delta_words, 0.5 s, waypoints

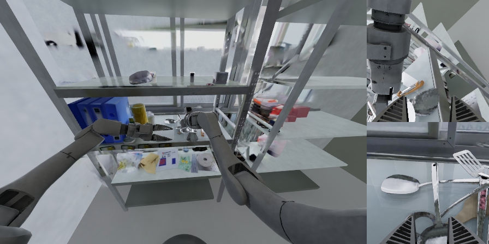R 8 426 728, -20 53 82, 97 0 23, 43. L -81 388 518, 85 39 37, -3 72 -70, 57. Base. Camera 541, 0 50 87, 100 -1 0

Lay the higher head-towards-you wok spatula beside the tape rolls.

R tipaway 0 open 1 L right 0 open 1 B522509495
